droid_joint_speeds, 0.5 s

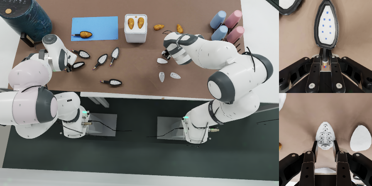R joints 16 0 12 -150 73 165 79, 436 -187 14, 24 41 -88, -87 49 0, 32. L joints 14 -27 -15 -172 -5 144 72, 297 453 15, -4 8 -100, -90 -43 0, 16. Camera -142 -28 1145, 24 1 -97, 4 -100 0

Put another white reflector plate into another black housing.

[-0.01, -0.08, -0.01, -0.03, -0.16, -0.05, 0.16, 1.00, -0.02, -0.10, 0.02, 0.01, -0.01, -0.11, 0.02, 1.00]
